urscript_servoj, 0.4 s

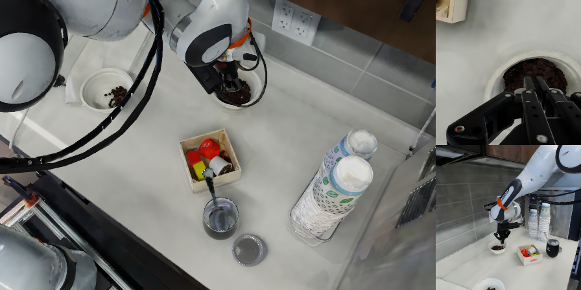R joints 19 25 -18 -116 15 143 8, 617 27 99, 6 3 -100, 28 96 4, 5. Camera 170 -318 852, 35 29 -89, 64 -76 0
servoj([0.3389, 0.4340, -0.3069, -2.0206, 0.2594, 2.4884, 0.1393])
rq_move(239)

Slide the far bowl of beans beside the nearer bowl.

servoj([0.3748, 0.5299, -0.3278, -1.8759, 0.2422, 2.3700, 0.2959])
rq_move(196)
